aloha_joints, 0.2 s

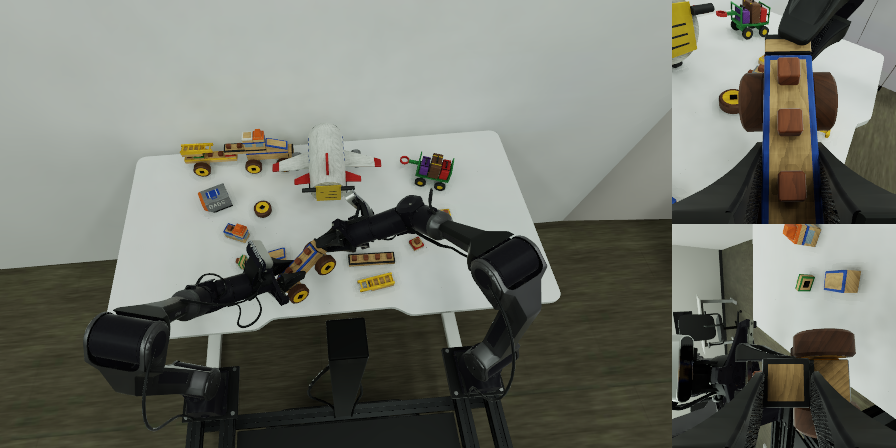R joints 26 103 -59 79 54 -33, 276 21 182, -2 87 -49, 8 -48 -87, 30. L joints -14 83 -18 66 -51 -39, 233 92 141, 38 -83 -40, -85 -49 20, 31. Camera -145 19 1007, 50 -3 -87, -7 -100 -1
[-0.245, 1.452, -0.307, 1.145, -0.890, -0.684, 0.31, 0.448, 1.792, -1.022, 1.375, 0.950, -0.568, 0.30]

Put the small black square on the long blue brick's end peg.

[-0.251, 1.438, -0.334, 1.132, -0.906, -0.685, 0.00, 0.481, 1.807, -1.010, 1.375, 0.966, -0.579, 0.00]
